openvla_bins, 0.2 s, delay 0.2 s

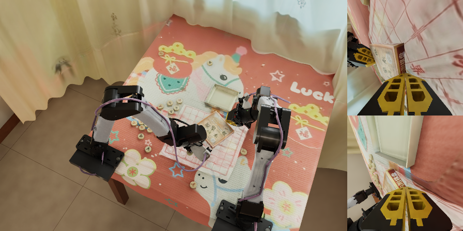R 236 19 1394, -66 20 72, 69 54 48, 0. L 119 97 1353, 56 5 83, -63 68 39, 0. Camera 1223, 0 -52 -85

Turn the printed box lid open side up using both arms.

128 128 128 128 128 128 0 128 129 129 127 127 128 0
